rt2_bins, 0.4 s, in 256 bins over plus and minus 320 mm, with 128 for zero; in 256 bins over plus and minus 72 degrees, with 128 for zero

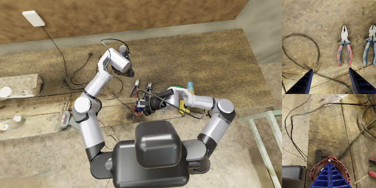R 299 44 140, 0 78 -63, 100 0 1, 3. L 517 94 213, 23 -8 -97, -34 -94 0, 62. Camera 75 24 1083, 33 -2 -95, -9 -100 -1

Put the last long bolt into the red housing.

0 128 128 118 128 128 128 255 128 128 128 128 128 128 100
